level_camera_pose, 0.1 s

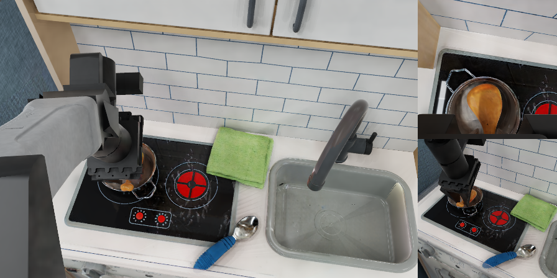R -135 581 309, 6 92 38, 100 -6 -1, 25. Camera 679, 0 83 56, 100 0 0
R466645327506592538600494499025

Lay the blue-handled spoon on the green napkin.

R468639326507590544600495495026
